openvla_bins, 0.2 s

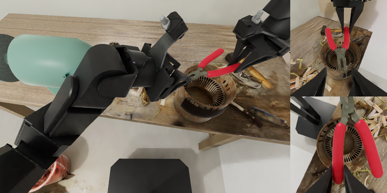R 228 -76 323, -28 57 77, -32 -81 49, 19. L 82 -54 297, 84 -7 54, 37 80 -47, 45. Base. Camera 458, -1 -50 -87

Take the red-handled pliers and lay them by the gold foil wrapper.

126 127 128 129 126 125 0 133 128 127 128 129 129 114 128 128 128
